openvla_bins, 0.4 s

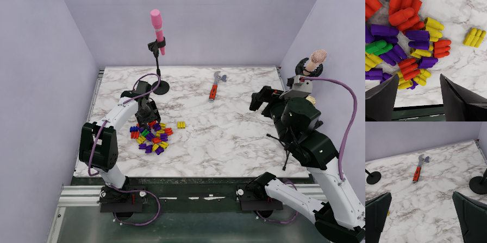R 289 -86 683, 3 -77 63, 98 14 13, 87. L -145 12 979, 14 27 95, 92 -38 -3, 55. Camera 947, 0 -51 -86

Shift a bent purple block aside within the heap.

128 128 128 128 128 128 255 119 136 138 130 132 117 163
